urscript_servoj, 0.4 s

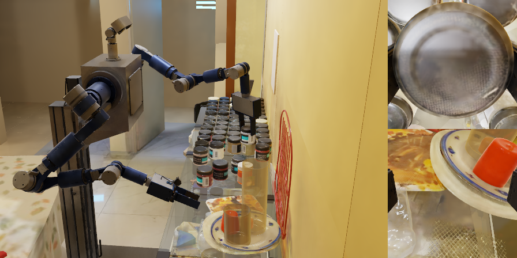R joints -138 70 120 -145 33 34 -14, 386 -396 81, 93 0 -38, 11 -96 27, 86. L joints -155 -117 109 -40 1 106 -72, 575 169 149, 10 9 -99, 65 -76 0, 68. Camera 520 -1712 836, -10 93 -34, 99 11 0
servoj([-2.4123, 1.2130, 2.0857, -2.5348, 0.5776, 0.5979, -0.2429]) # right
rq_move(0) # right
servoj([-2.6968, -2.0501, 1.9008, -0.7064, 0.0204, 1.8445, -1.2653]) # left
rq_move(55) # left

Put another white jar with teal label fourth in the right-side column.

servoj([-2.6189, -2.0453, 1.9176, -0.7210, 0.0472, 1.7904, -1.2653]) # left
rq_move(108) # left
